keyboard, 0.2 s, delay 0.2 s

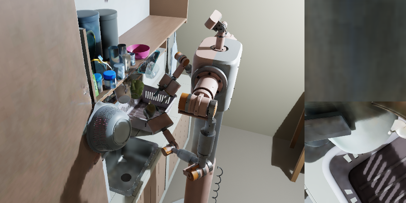R 45 967 1446, -56 80 -23, -54 -14 83, 78. L -9 1015 1397, -51 -41 75, -85 12 -51, 70. Camera 1452, 0 56 83, 100 0 0

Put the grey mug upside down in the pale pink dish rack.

R> a5 r5 s14 i6 e1 L> a1 x15
